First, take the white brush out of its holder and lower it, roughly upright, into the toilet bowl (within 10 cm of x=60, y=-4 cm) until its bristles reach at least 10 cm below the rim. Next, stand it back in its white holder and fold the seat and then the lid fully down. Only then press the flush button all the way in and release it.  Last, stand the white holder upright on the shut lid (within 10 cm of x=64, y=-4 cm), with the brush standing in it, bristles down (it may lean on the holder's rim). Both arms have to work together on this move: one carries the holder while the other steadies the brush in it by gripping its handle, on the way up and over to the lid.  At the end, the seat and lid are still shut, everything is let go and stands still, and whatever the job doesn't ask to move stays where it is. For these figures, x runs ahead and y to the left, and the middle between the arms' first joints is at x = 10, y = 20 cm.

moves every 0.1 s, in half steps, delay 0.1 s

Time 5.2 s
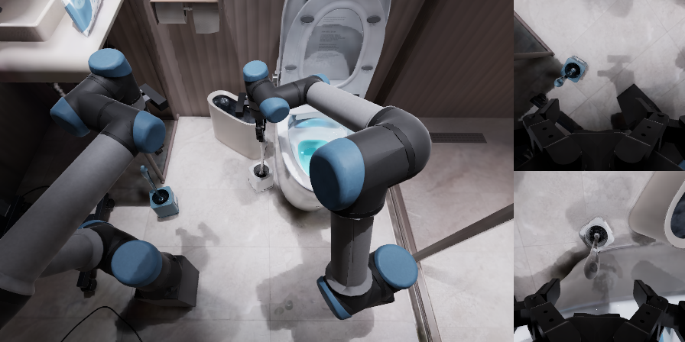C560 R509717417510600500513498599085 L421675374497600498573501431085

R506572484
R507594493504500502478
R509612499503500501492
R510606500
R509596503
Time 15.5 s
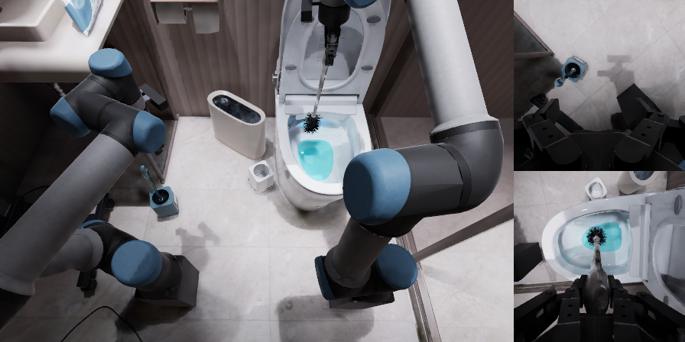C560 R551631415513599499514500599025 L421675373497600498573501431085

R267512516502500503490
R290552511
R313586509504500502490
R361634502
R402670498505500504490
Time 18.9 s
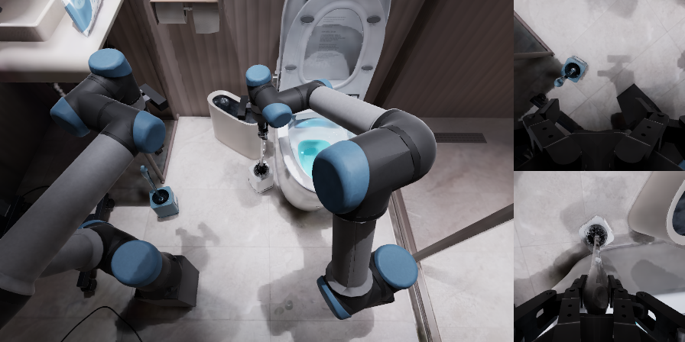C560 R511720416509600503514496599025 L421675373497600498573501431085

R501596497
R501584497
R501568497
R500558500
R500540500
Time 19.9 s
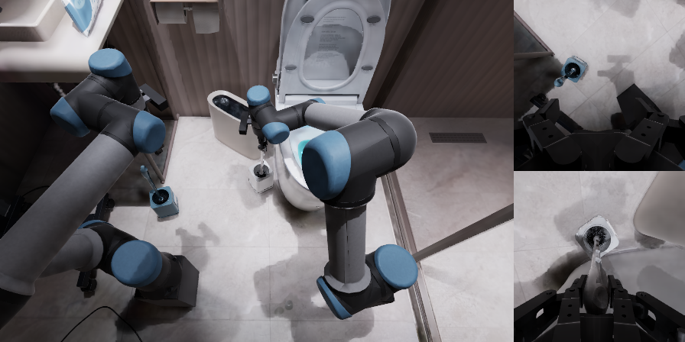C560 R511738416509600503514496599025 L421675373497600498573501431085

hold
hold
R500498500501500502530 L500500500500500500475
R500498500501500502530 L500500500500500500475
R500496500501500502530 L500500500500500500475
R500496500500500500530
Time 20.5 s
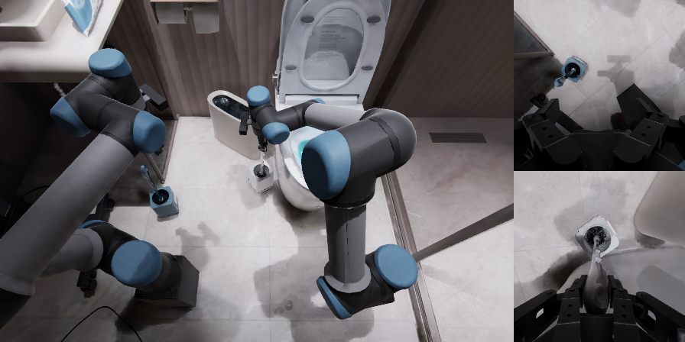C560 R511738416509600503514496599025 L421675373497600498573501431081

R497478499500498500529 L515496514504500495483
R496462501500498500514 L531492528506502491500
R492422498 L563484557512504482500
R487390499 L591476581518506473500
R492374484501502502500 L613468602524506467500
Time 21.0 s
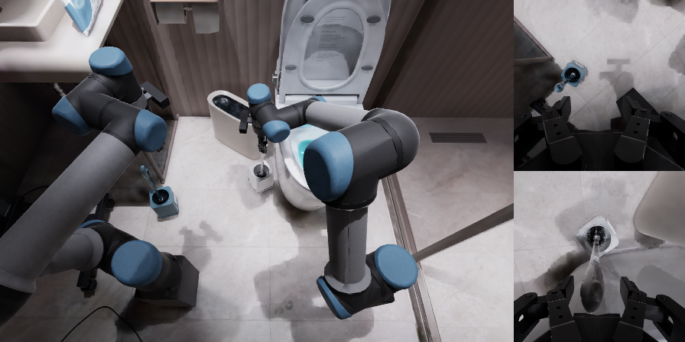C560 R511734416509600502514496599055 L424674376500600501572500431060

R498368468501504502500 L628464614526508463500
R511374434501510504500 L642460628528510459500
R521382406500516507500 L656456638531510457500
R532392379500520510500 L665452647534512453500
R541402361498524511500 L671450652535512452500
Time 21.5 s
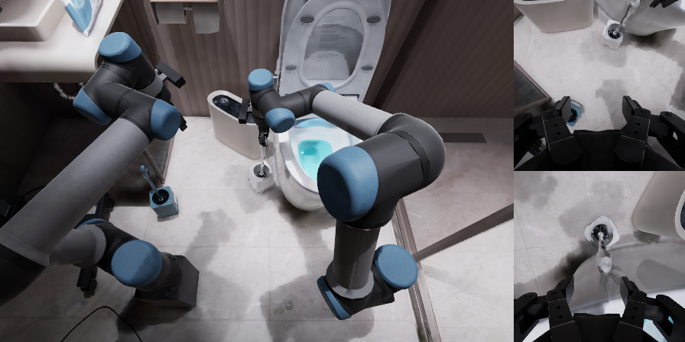C560 R512716409507600503517496598055 L443669394519597514569496428060

R546408350497526514500 L675448655534512450500
R552412344497526514500 L675446655534512450500
R554416340500528514500 L676446654534512450500
R554416338500528514500 L676446654536514449500
R554418338503528515500 L676446654536514449500
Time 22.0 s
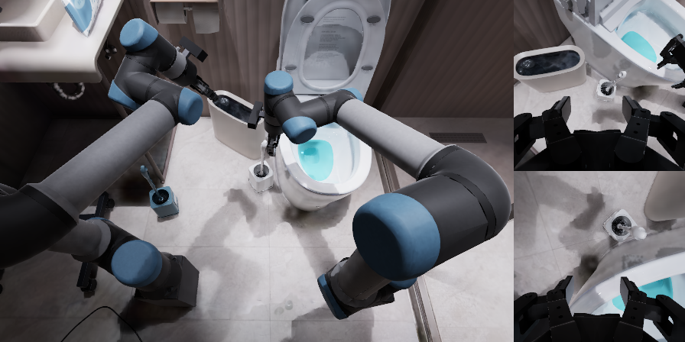C560 R518701388501600501530498595055 L468661417544585528563493423060

R556420337503528515500 L676448654537514448500
R556420337504528517500 L677448651537514448500
R556422337504528517500 L677448651537514448500
R555422335506528515500 L677448651540516449500
R555424335507530517500 L676448649542516448500
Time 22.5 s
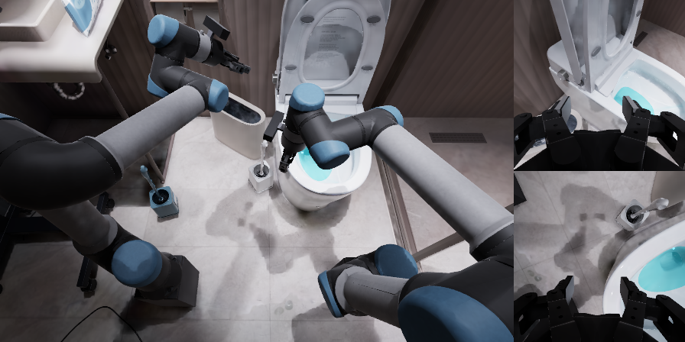C560 R527689363493600504543500590055 L495653440566564539556492417060

R553426339508528516500 L670452644540516449500
R552430344508528516500 L664454635540514449500
R544442369507524514500 L637464613534512458500
R535454392506520513500 L612472591529510464500
R523470427506514508500 L576482559520506477500
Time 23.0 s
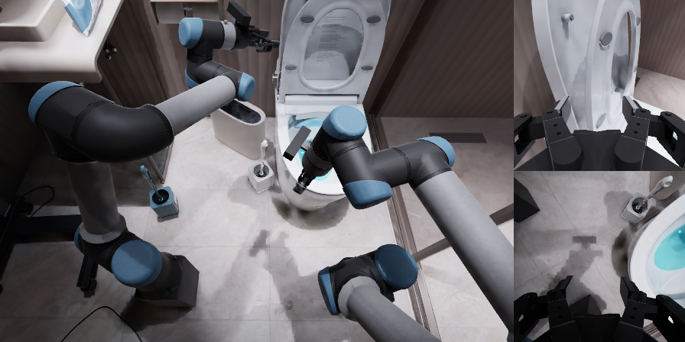C560 R535677340485598510556500583055 L519646462582536544548496412060

R515484454503508505500 L549490537512504485500
R508492476 L528496520506502491500
R504498488 L516500509
R501500494 L509502503
L506502501
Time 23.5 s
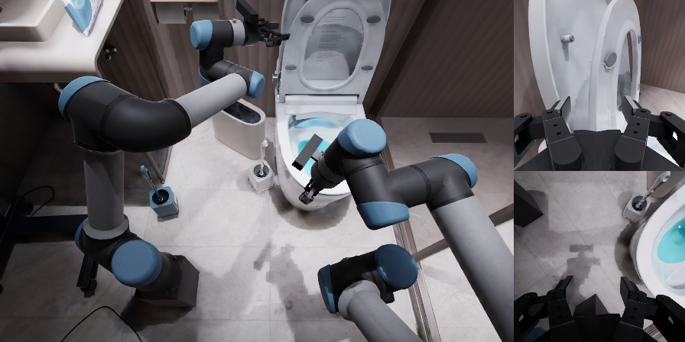C560 R537674333483598513559500581055 L526644467586526544546498411060

L504502499
hold
hold
hold
hold
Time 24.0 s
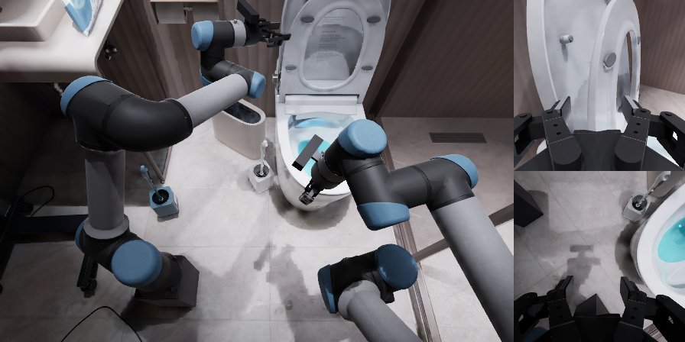C560 R537674333483598513559500580055 L527644468586525544546498411060

hold
L514504507
L532508515
L553516525
L570522532
L576524533501500502500
L575524529502502503500
L557516495511504509500
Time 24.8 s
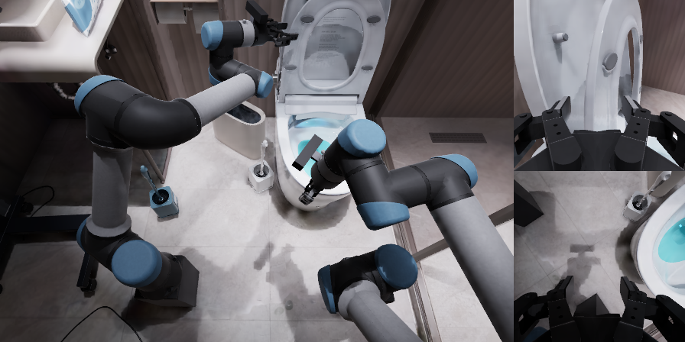C560 R537674333483598512559500580055 L535646471586525544546498411060

L537510463520506515500
L517508411536512524500
L505506368548516532500
L493512333559520540500
L489520309565524543500
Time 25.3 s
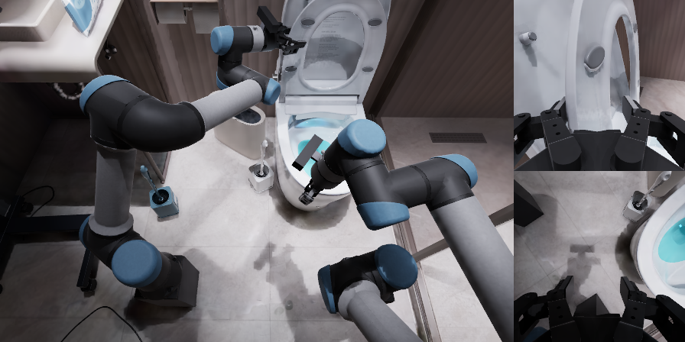C560 R537674333483598512559500580055 L540649463586528543541514410060

L485536300566526544500
L483550297566526544500
L481570300564528544500
L480584306561528543500
L479602316560528542500
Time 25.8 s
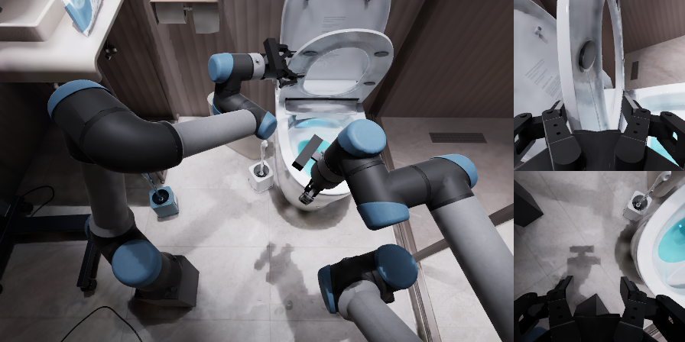C560 R537674333483598512559500581055 L539656435584533542522550416060

L479616326557528541500
L483634340556528540500
L487648352556528540500
L492662370555528538500
L496672384555528538500
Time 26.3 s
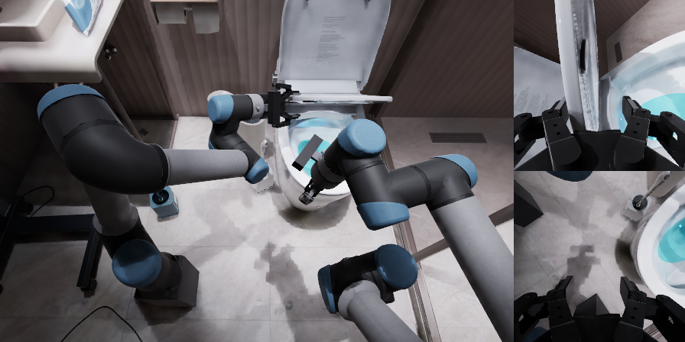C560 R537674333483598512559500581055 L537675409583539540497575434060

L499674406551528536500
L502672424548526535500
L501652444540524531500
L502632460535520527500
L493606471529516521500
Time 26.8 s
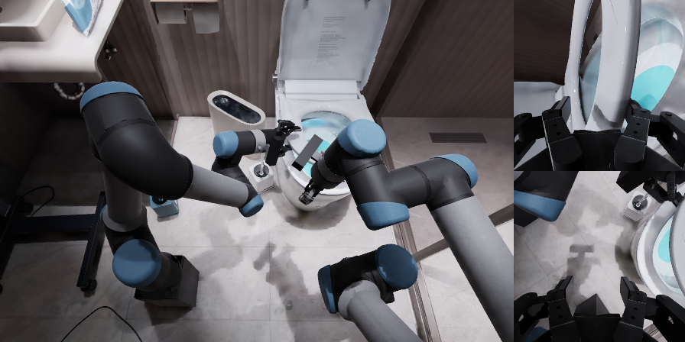C560 R537674333483598512559500581055 L538700395581544539474586456060

L487586477524514518500
L460556476517510510500
L437534475510506508500
L419512477505502504500
L408498482500500500500
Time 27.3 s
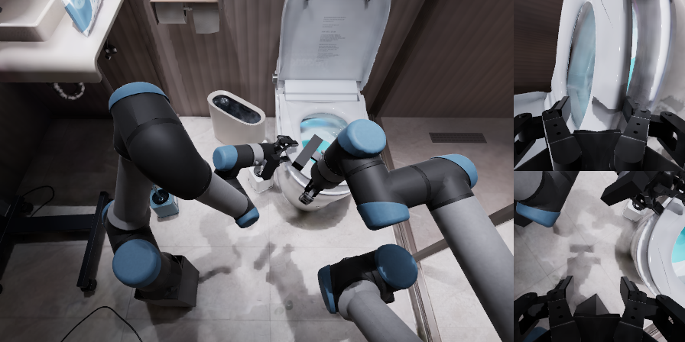C560 R537674333483598512559500581055 L534712391579547539464588468060

L420470511491496494500
L435448539481490486500
L448416584468484478500
L458390620455478470500
L462366651446474464500
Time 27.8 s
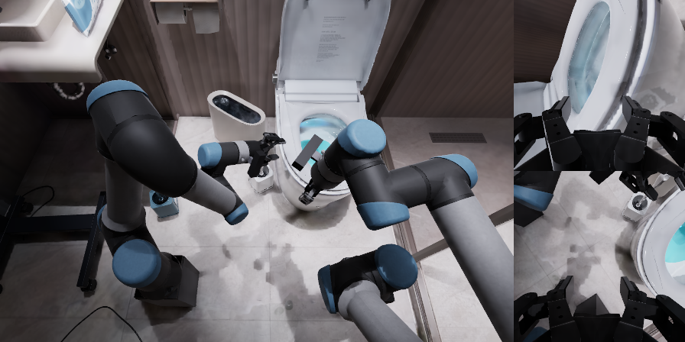C560 R537674333483598512559500581055 L524708394580546538469587461060

L464350672440470458500
L466340682436468456500
L470334687435468454500
L478332689433468454500
L485330691433468454500
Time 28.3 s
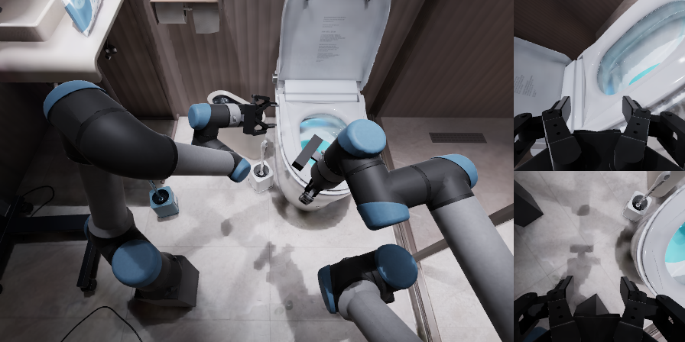C560 R537674333483598512559500581055 L520688419583541537493574433060

L495332692433468454500
L502336692433468454500
L511338691431468455500
L516340692431468455500
L522340690431468455500
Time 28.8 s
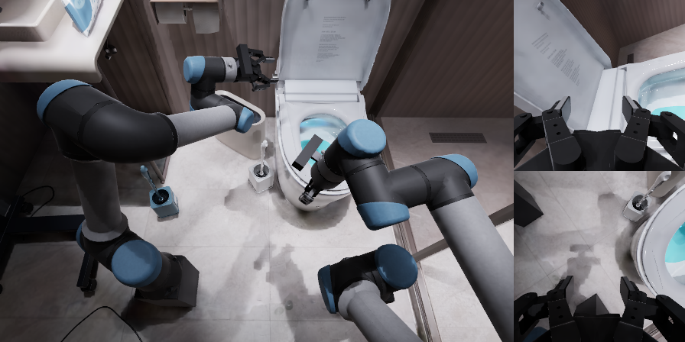C560 R537674333483598512559500581055 L520663448586533538521544413060

L525340691431468455500
L526350681435468457500
L523358670439470459500
L518384640449476467500
L514406614459480472500
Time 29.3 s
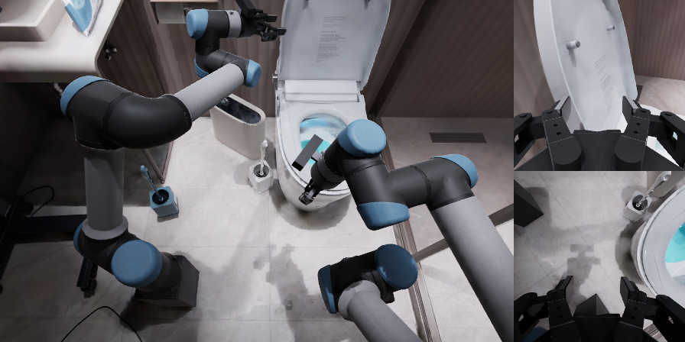C560 R537674333483598512559500581055 L524640475587527541542506409060

L508438576473486482500
L504462548483492490500
L499480527491496494500
L497492514496498498500
L496498508
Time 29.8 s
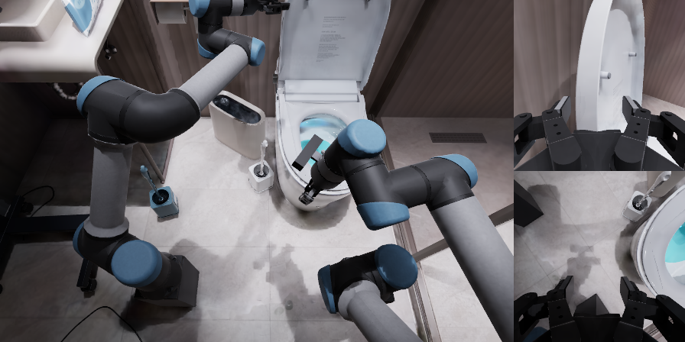C560 R537674333483598512559500581055 L526630486587525543547489412060

L496500505
L496502505
L497502502
hold
hold
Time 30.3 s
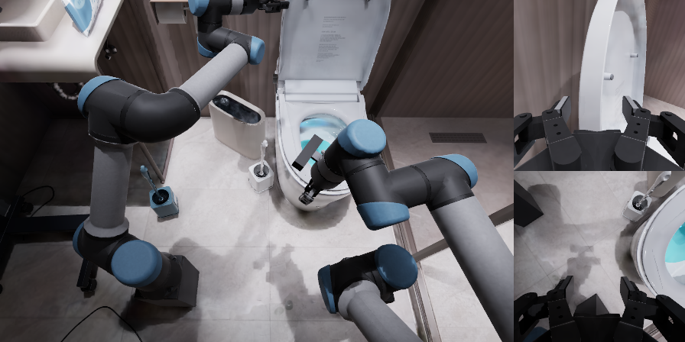C560 R537674333483598512559500581055 L526630487586525544547488413060

hold
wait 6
L502496499
L517500508500500500515
L533506516500500500515
L555512528500500500515
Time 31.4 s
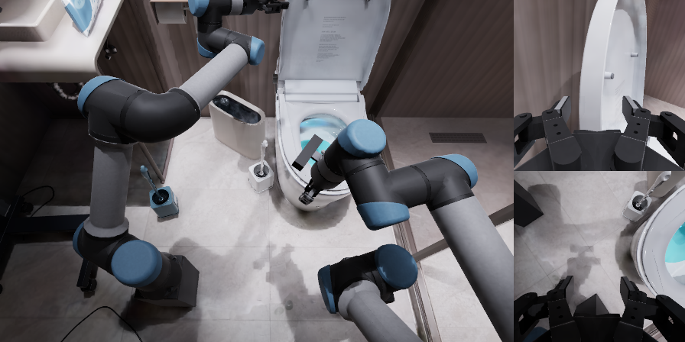C560 R537674333483598512559500581055 L526630487586525544547488413060

L571522537500500500515
L578524537500500500508
L580526535
L562516502507502507500
L543506471515504512500
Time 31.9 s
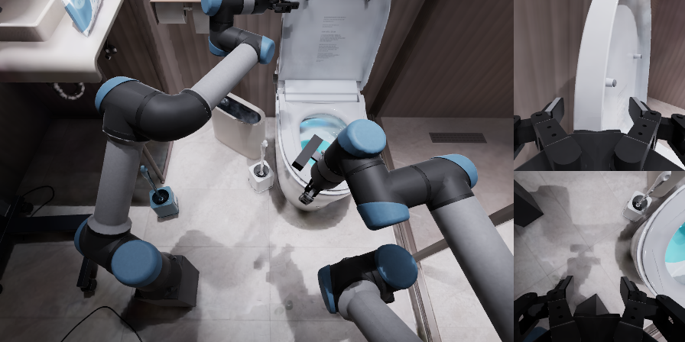C560 R537674333483598512559500581055 L535632492587525543547489413075

L524496418529510521500
L511486374542514530500
L502484335552518535500
L500486307557520538500
L495496293560522539500
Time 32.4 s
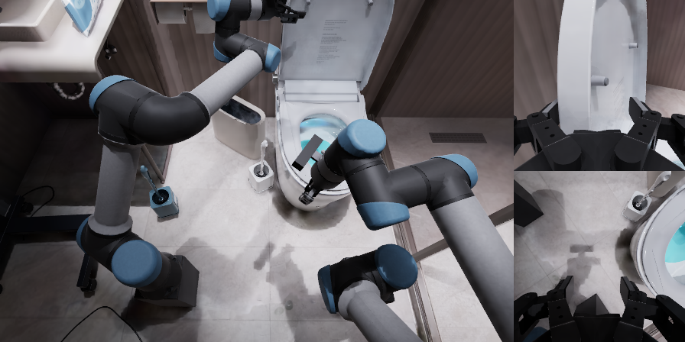C560 R537674333483598512559500581055 L539633480586528543543508410075

L492508285560524539500
L491526284560524539500
L488540286557524538500
L487558292555524538500
L486572297554524536500
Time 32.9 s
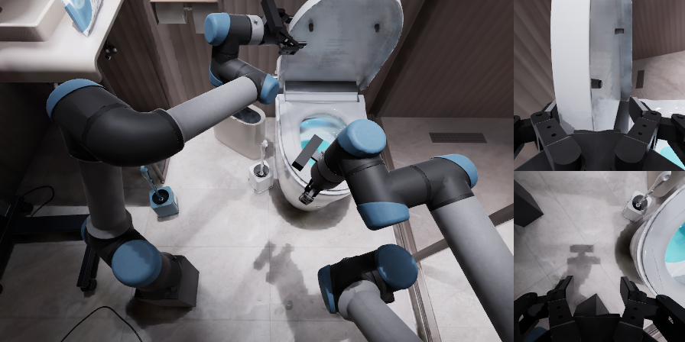C560 R537674333483598512559500581055 L539636448584533542527543414075

L484588305551524536500
L484602313550524534500
L487618323548522532500
L488630332547522534500
L492644346546522532500
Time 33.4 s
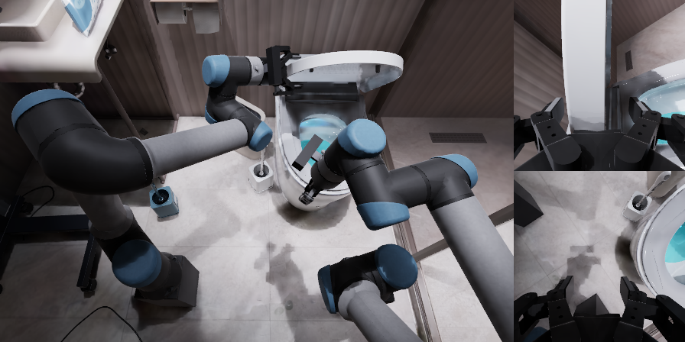C560 R537674333483598512559500581055 L537650419583538541506567426075

L497656357546524532500
L501666374546524532500
L505674386543524531500
L508676405542524530500
L510676418539522529500
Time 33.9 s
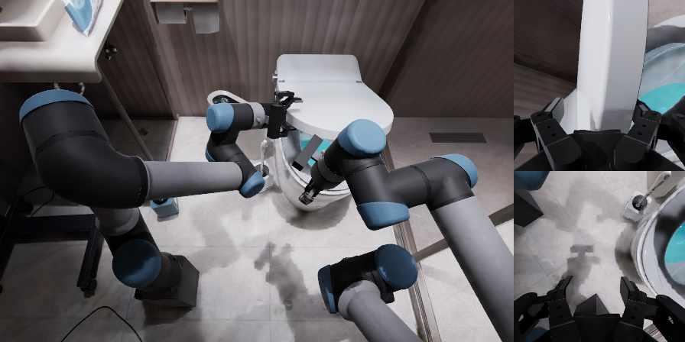C560 R537674333483598512559500581055 L537674399581542540485582444075

L509658438534520525500
L509640453532518522500
L508620466527516518500
L508604476523514516500
L494582477518512512500
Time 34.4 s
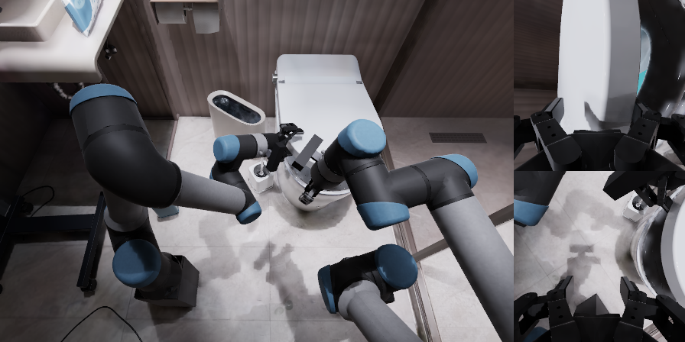C560 R537674333483598512559500581055 L538697389580545539470587461075

L482566476514508510500
L455542470510506508500
L434524463506504506500
L424512462
L421502462
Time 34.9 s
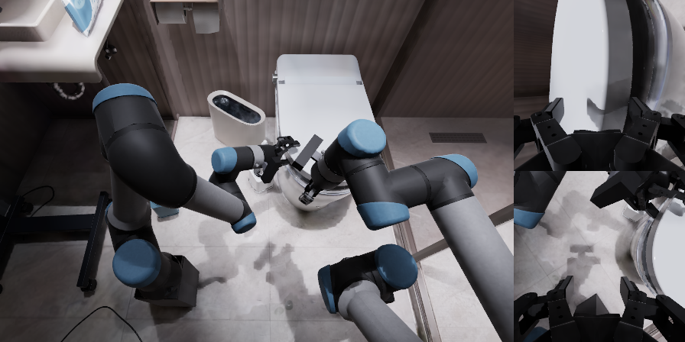C560 R537674333483598512559500581055 L534706385579547539463588469075

L440496473
L460496481
L477496491
L489496495
L494496499
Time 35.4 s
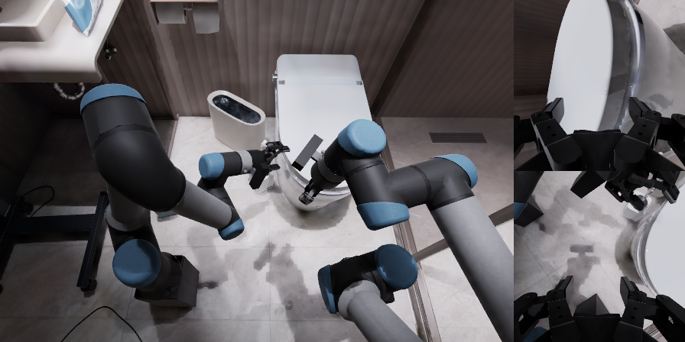C560 R537674333483598512559500581055 L526707381579547539462588470075

L498496501
L498496501
hold
hold
hold
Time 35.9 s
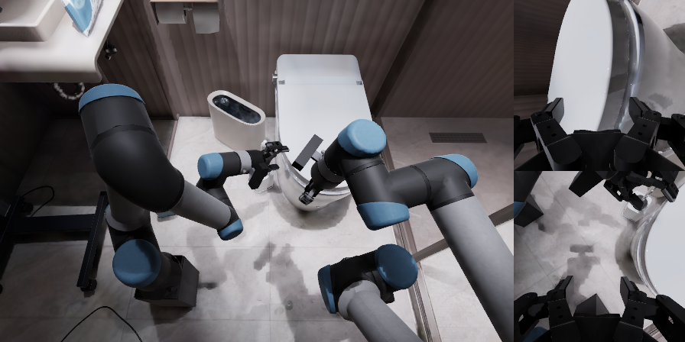C560 R537674333483598512559500581055 L525706381579547539463588470075

hold
hold
L492498517497498499460
L482496534494496499460
L458492574489494495460
L439486609486490493490
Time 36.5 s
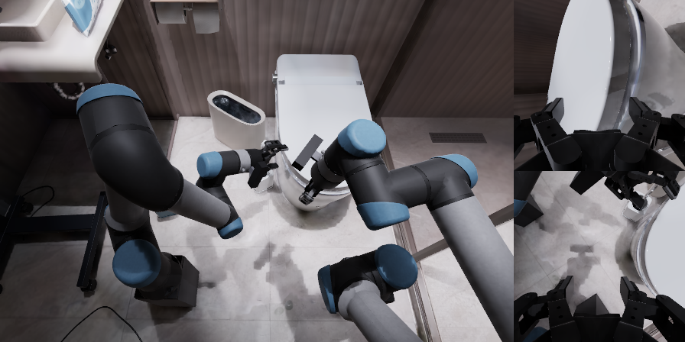C560 R537674333483598512559500581055 L524706383579547539463588469071

L421482650479488490460
L408482681475486488460
L410488706472484487460
L415494724469484487465
L435506735469482487469
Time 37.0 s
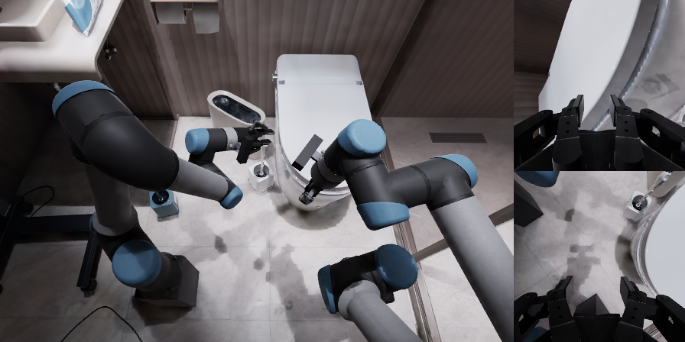C560 R537674333483598512559500581055 L513703405579547539470586458026

L452516743469482487480
L468526746469482487494
L482534749469482487500
L491540747469482487500
L498542747469484487500
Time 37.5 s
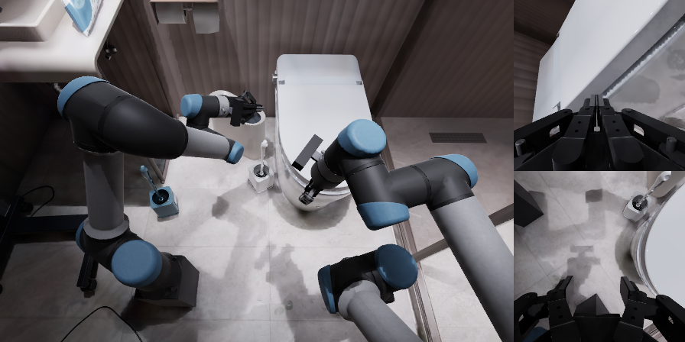C560 R537674333483598512559500581055 L507704441579547539481580443001

L509550735473486489499
L518554727476488490499
L531562706481490493499
L541566689487492495499
L544564654491494497499
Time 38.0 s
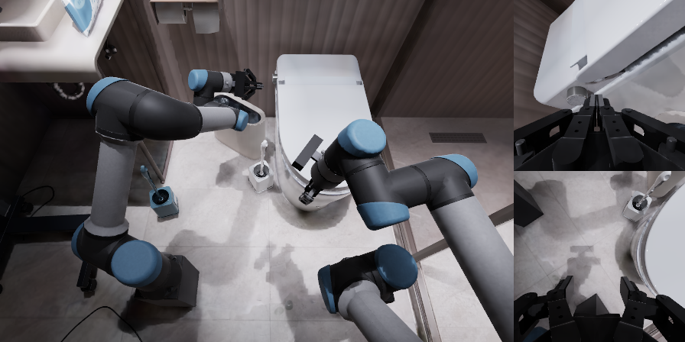C560 R537674333483598512559500581055 L509710476579547539490573432001

L542558623493496497499
L531546581
L519534550
L511524527
L506518513
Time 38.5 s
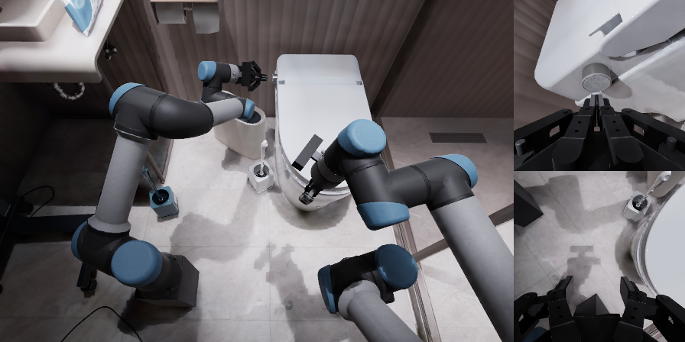C560 R537674333483598512559500581055 L514716493579547539492571430001

L503516505
L501514502
L500512500
L500510500
L500506500
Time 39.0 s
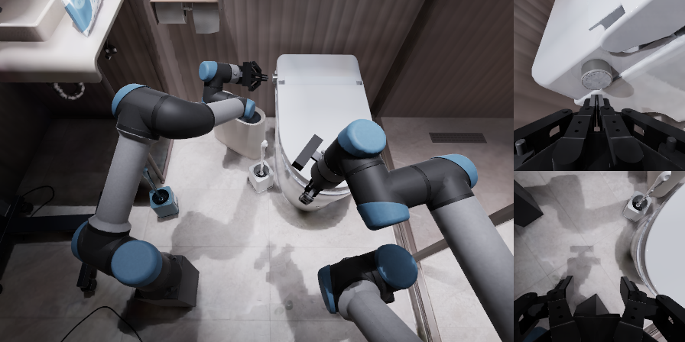C560 R537674333483598512559500581055 L515718494579548539492571430001

hold
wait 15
L507496500
L516496502
L520498501501502502499
L527498501
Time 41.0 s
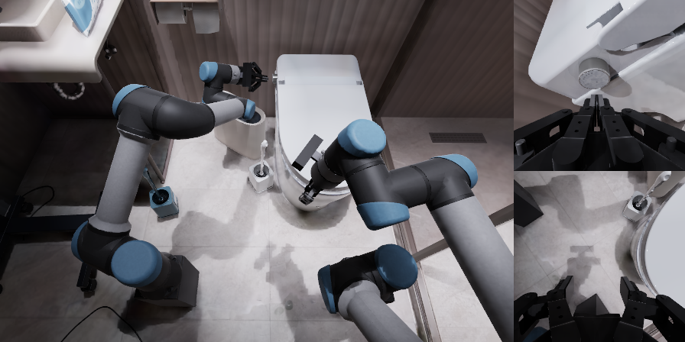C560 R537674333483598512559500581055 L515718494579548539492570429001

L529500500
L524502500
L519506499
L512508499
L507510500
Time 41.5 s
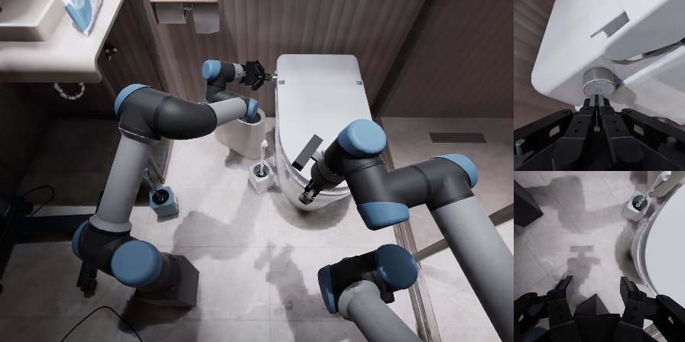C560 R537674333483598512559500581055 L518717494579548539491571430001

L507512500
L504512499
L504512499
L504510499
L502508499
L502504499
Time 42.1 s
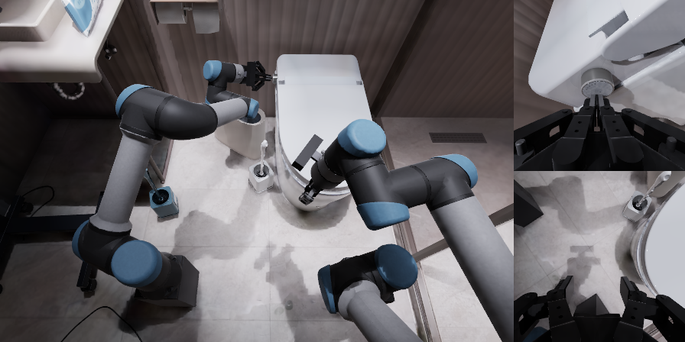C560 R537674333483598512559500581055 L519718495579548539491571430001

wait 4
L503498501
L504498499
L504498499
L504498499
L504498499
L504498499
L504498499
L504498499
L504498499
L504498499
R499502506499500498500 L487496502500500500535
R496506512496500498500 L469494504500500500535
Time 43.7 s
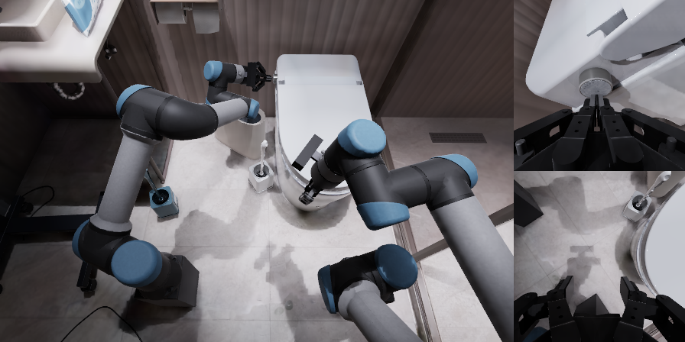C560 R537674333483598512559500581055 L519718495579548539491570430001

R489514534494496494500 L438494491499498498535
R481520554492494491500 L412494480496498498535
R471532582488490489500 L402500438489492495527
R461540606485486486500 L402508402481486493513
R454550625483484482500 L415520360474480491500
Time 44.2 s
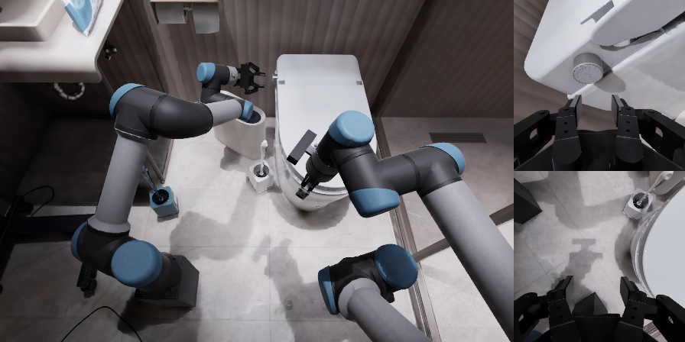C560 R535677339486599508558501582055 L511720492578549538492568428036

R449556636484484480500 L427528332469476490500
R447560642484482480500 L438536312466474489500
R443562645485482478500 L448542301465474487500
R443564647485482478500 L454552300464472486500
R443564647487482480500 L458560299464472486500
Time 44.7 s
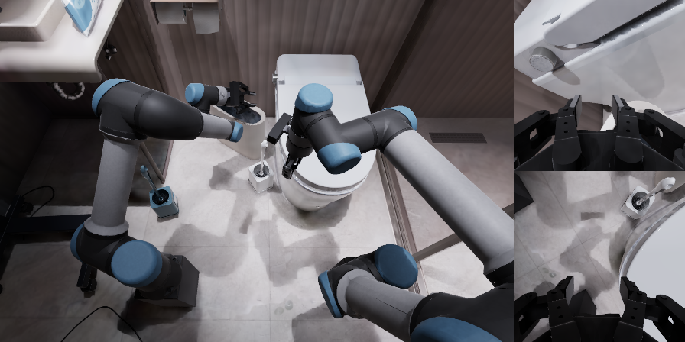C560 R528685358496600499551503586055 L500727467576552539504555417036

R443566647488482479500 L462578308464472486500
R442566646489484481500 L465594316463472484500
R442566646491484480500 L469614330461474485500
R442566643492484481500 L474630341459474486500
R442566643492484481500 L481646351458474488500
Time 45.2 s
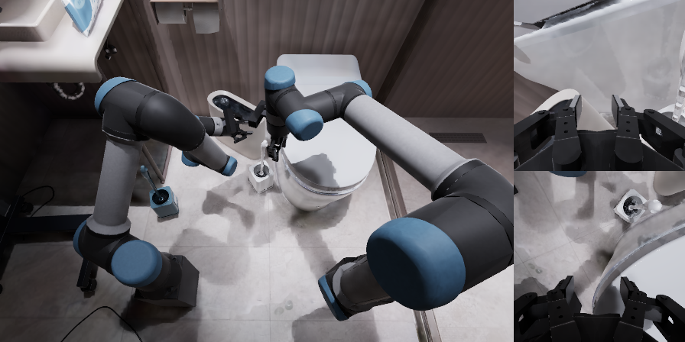C560 R520694380507599493544504590055 L495740439575554539520537409036

R441568641493482483500 L490656357457474490500
R443570640495482482500 L508664366454472490500
R443572637495482482500 L526668374454472490500
R448572630499482481500 L545662388457472490500
R451572620499484481500 L558654400462472490500
